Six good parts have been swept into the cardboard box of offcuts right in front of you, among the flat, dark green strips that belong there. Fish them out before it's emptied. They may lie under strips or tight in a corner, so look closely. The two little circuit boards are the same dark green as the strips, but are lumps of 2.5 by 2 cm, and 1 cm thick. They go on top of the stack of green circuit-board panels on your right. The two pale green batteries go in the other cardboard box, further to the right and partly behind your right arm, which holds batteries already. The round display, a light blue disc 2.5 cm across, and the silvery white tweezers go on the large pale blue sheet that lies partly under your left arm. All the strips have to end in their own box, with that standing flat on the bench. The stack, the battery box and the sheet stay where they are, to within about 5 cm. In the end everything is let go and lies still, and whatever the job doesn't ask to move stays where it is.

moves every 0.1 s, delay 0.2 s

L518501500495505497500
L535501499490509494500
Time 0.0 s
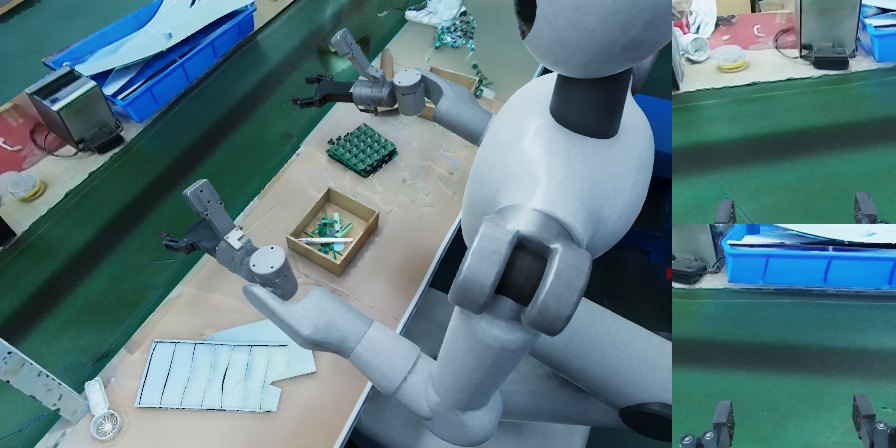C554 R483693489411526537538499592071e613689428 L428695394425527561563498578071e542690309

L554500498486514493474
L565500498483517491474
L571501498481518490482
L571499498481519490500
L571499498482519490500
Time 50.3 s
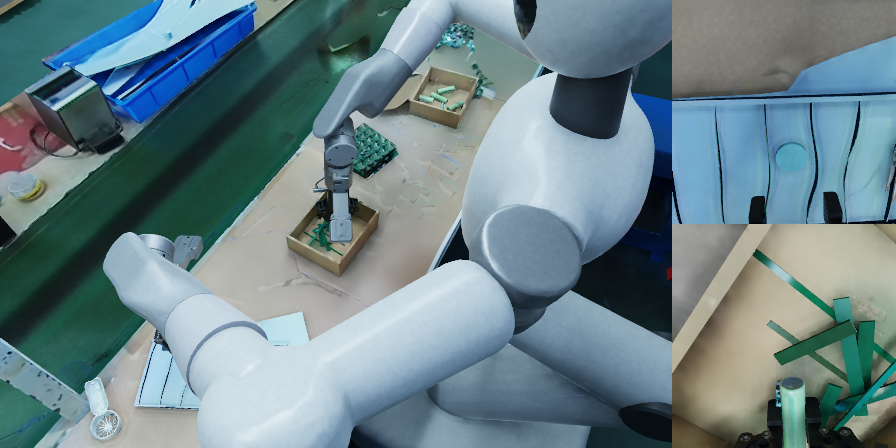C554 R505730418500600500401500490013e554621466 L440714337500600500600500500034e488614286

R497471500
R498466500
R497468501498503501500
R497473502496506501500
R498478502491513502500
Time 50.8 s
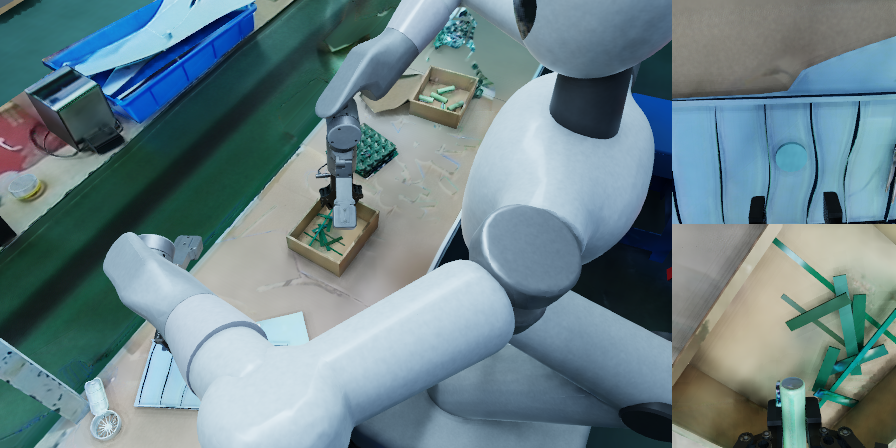C554 R506718418500600500400500491013e557615469 L440714337500600500600500500034e488614286

R499481501487519503500
R500484503485522503500
R500485502485522502500
R500484503485522503500
R500484502485522503500e539523517
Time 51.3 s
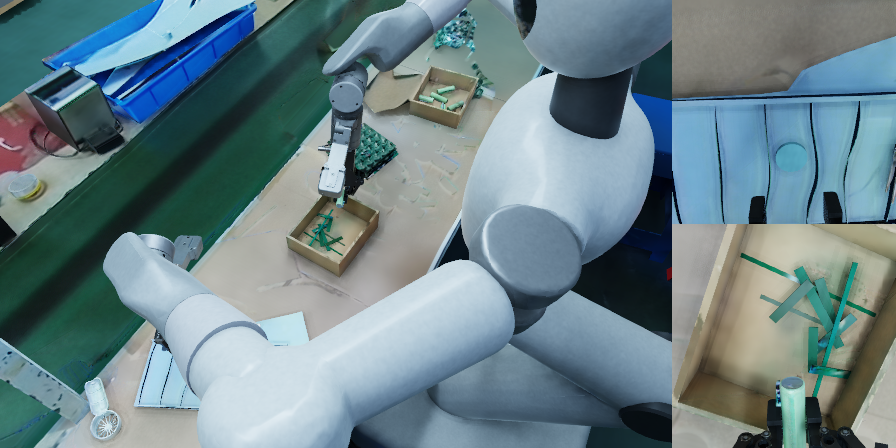C554 R506709419494598481402498519013e569616477 L440714337500600500600500500034e488614286

R501491502492513501500e524516509
R501497500497503500500
R499498498
R499498499
R499498500
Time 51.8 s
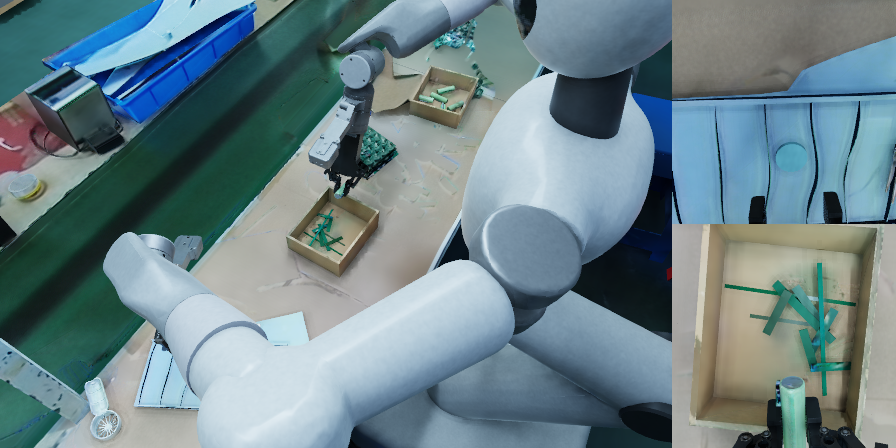C554 R506704420486594469409500541013e581622483 L440714337500600500600500500034e488614286

R499498500
R499498500
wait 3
R505500516500506499500
R511500533499511497500
R518501552498516495500
R523502561498519494500
R525503568498522494500
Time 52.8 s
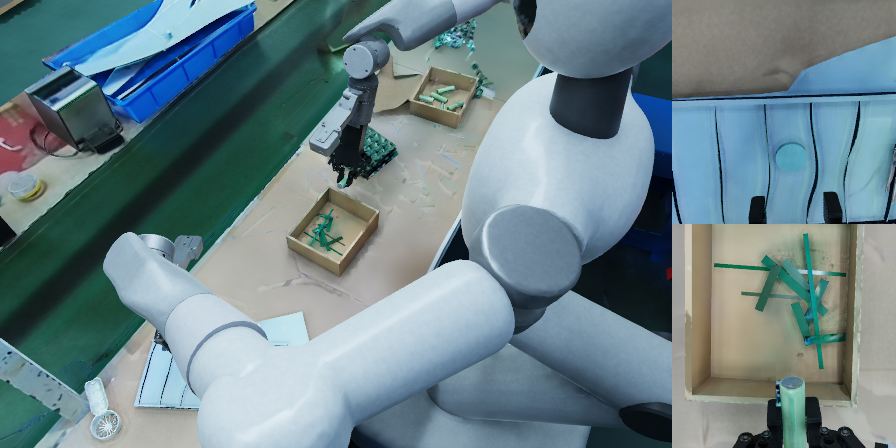C554 R509704429486594469413503550013e588622485 L440714337500600500600500500034e488614286

R526502567498522493500
R528502567498522493500
R530502565498521493500
R534502564498522493500
R536502562498522493500e533503496
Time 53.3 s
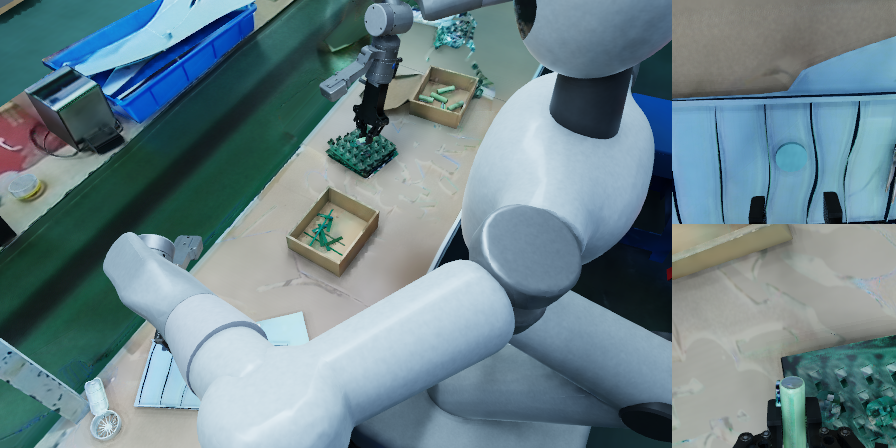C554 R522705461485594471438514577013e608620488 L440714337500600500600500500034e488614286

R541502560498522494500e532503495
R543503557498522494500
R547502555498522493500
R549502553498521493500
R550502553498521493500
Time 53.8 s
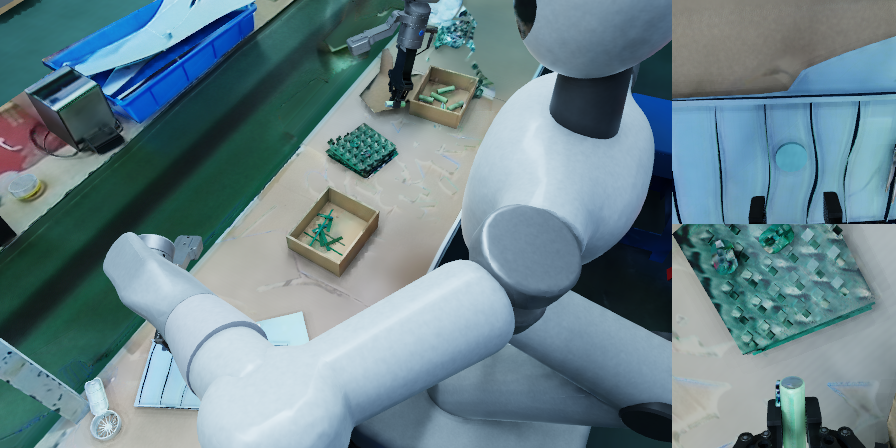C554 R541705491485595473473523594013e623619486 L440714337500600500600500500034e488614286

R550502552498521493500
R542509543498519494500
R535517534499516495500
R519532514499509497500
R506542498499503499500
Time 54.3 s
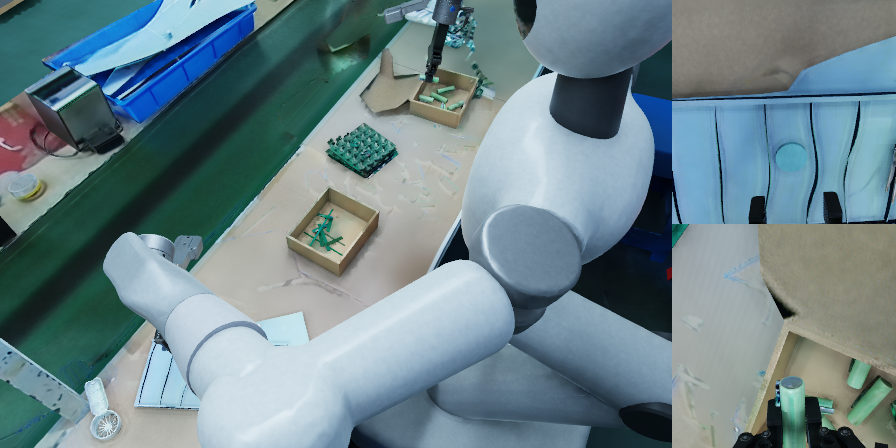C554 R564707516486596474509527596013e630619484 L440714337500600500600500500034e488614286

R500543489
R501539490
R500529492
R501520494
R501509497500500499514
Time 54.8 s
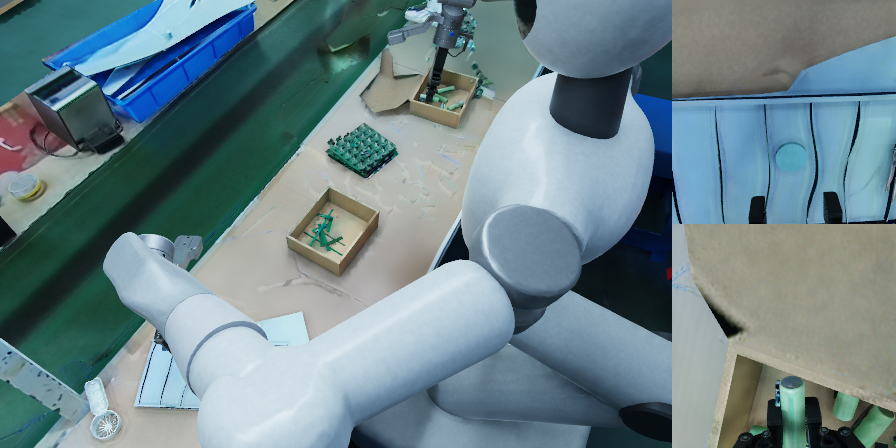C554 R565725516486596474514528595013e626622485 L440714337500600500600500500034e488614286

R502503498500500499508
R501501499500500499505
hold
hold
hold
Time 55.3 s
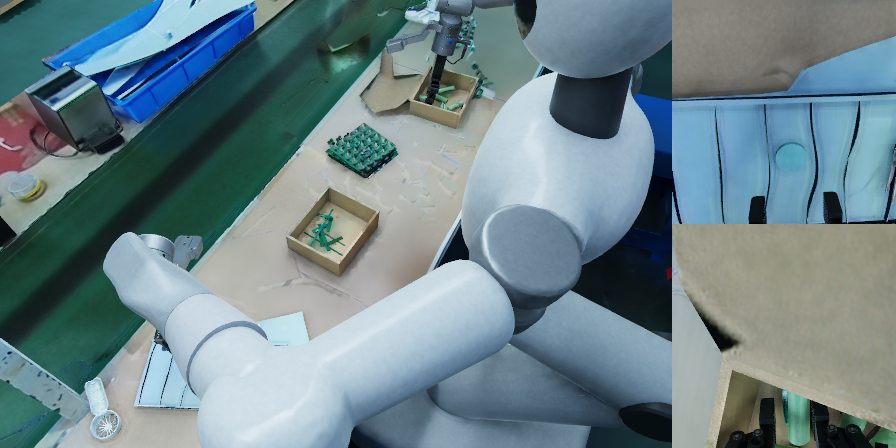C554 R565728515487596474514528595021e625623485 L440714337500600500600500500034e488614286

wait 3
R502488503
R504476507
R503466510
R502463511
R501464510
R501467510
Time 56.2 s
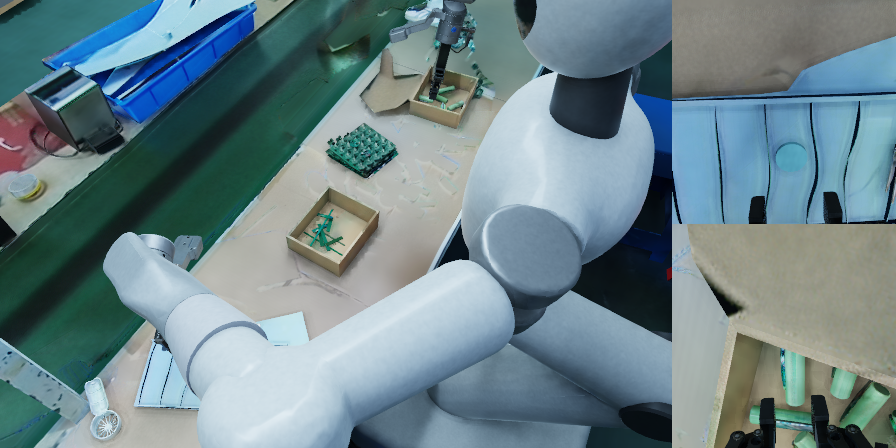C554 R568719517489596474514528595021e627621485 L440714337500600500600500500034e488614286

R500480506
R498492503
R499498500
hold
hold
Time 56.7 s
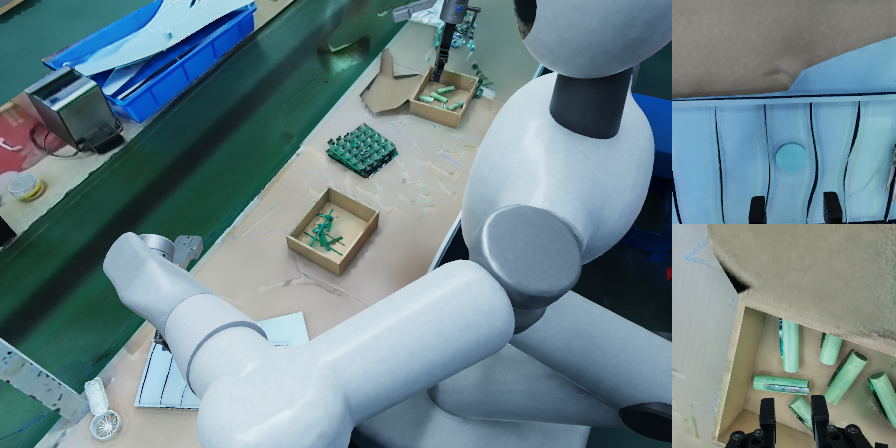C554 R568709520488596474514527595021e630619484 L440714337500600500600500500034e488614286

hold
hold
hold
hold
hold
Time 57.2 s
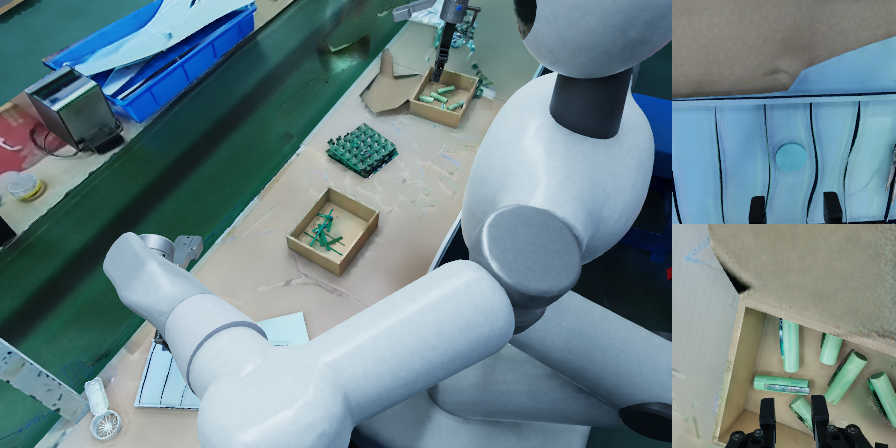C554 R568709520487596474514527595021e630619484 L440714337500600500600500500034e488614286

hold
hold
hold
hold
hold
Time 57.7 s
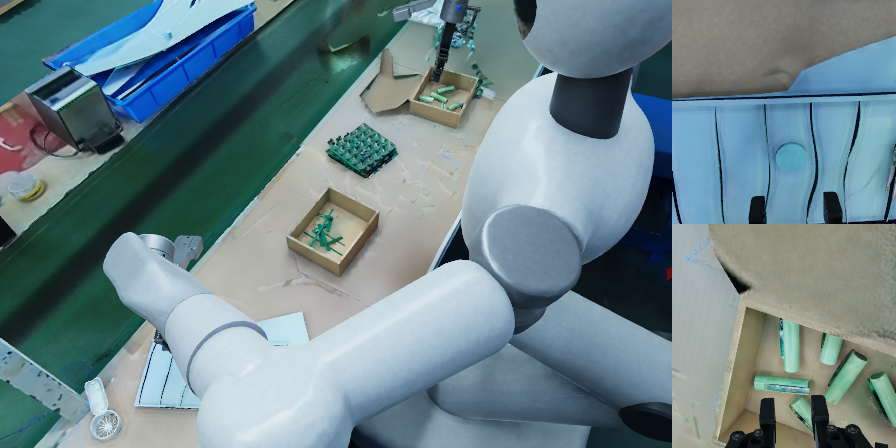C554 R568709520487596474514527595021e630619484 L440714337500600500600500500034e488614286

done
